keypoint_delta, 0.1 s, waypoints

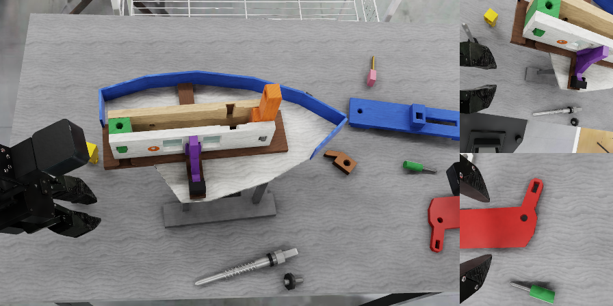R 524 856 276, 0 100 0, -11 0 99, 78. L -144 699 211, 43 89 14, 30 1 -95, 24. Camera 867, 8 91 40, 100 -8 0

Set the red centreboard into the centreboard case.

R499503499495501539504501460 L500500499499500506502499497
